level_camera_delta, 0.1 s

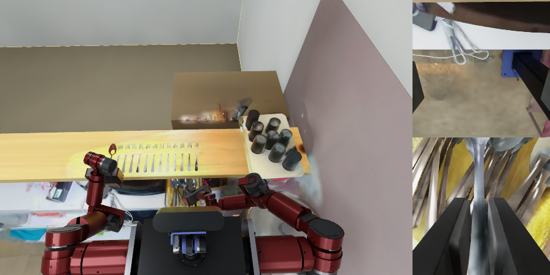R -94 1321 468, -42 85 33, 80 17 57, 11. L -481 1121 451, 0 100 -1, 100 1 2, 78. Camera 1380, 0 83 55, 100 0 0

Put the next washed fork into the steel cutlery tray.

R500506500500500501494 L500500500500500500499
